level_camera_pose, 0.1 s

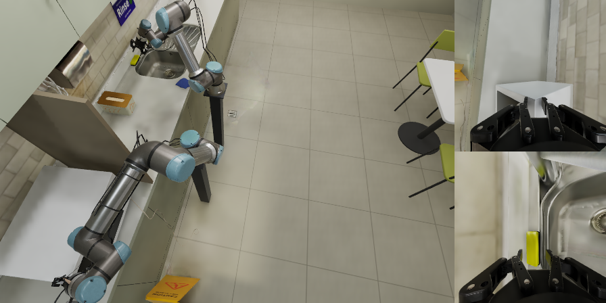R -751 1211 1614, -52 85 10, 83 53 -16, 58. L -626 1012 -23, -70 71 7, -70 -71 7, 36. Camera 1293, 0 87 49, 100 0 0
R312803654448585510583553484058 L343753244430571507430429507036

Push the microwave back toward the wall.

L343753244430571507429430507034
